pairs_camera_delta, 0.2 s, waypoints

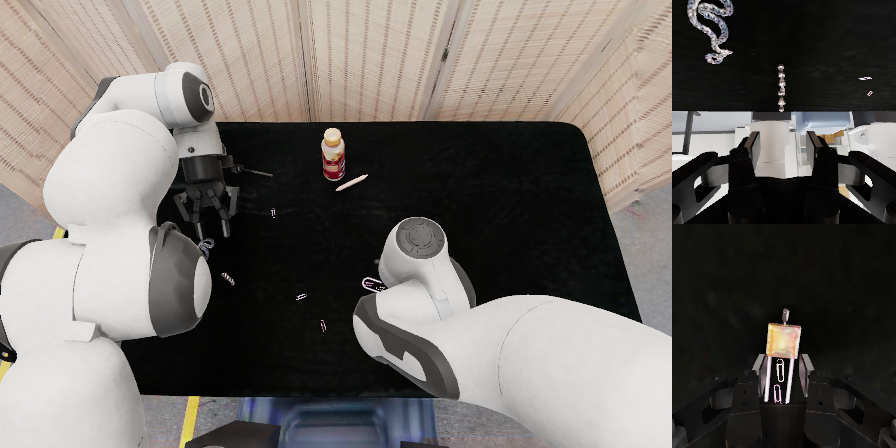R 126 145 817, 2 38 92, -24 90 -37, 30. L -261 14 776, 12 98 16, 99 -13 0, 42. Camera 857, -2 -38 -92

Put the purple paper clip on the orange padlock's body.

R: position x=-48 y=-2 z=-22 rotation rx=+0.3 ry=-2.8 rz=-5.5 grip=-1 | L: position x=+0 y=+0 z=+0 rotation rx=+0.0 ry=+0.1 rz=+0.0
